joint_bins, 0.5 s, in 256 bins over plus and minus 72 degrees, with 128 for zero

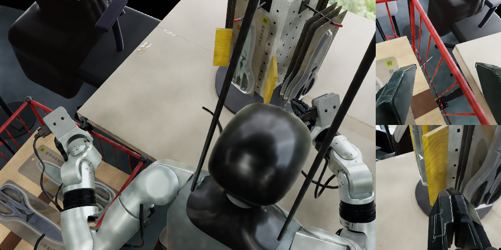R joints -39 -28 10 -30 44 54 13, 319 10 170, 55 82 -18, 83 -56 -2, 0. L joints 47 22 65 -31 -89 36 35, 48 454 75, 42 74 -53, 90 -39 17, 58. Camera -213 -34 870, 44 27 -86, 52 -86 0

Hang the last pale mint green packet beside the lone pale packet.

128 128 128 128 128 128 128 0 125 125 121 144 119 134 154 185
